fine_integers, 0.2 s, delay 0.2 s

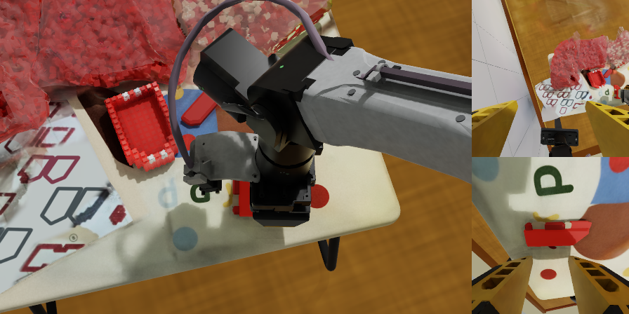R 251 -53 21, 2 1 -100, 100 -2 2, 50. L 273 359 315, 48 2 -87, 2 -100 -1, 94. Camera -2 4 703, 39 -1 -92, -1 -100 1
25134,-5268,2110,22322,21989,272,5003,27299,35874,31462,-30230,-312,-7805,9378

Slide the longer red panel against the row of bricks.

26749,-5232,7146,22498,21844,405,5034,27299,35876,31480,-30228,-313,-7814,9400
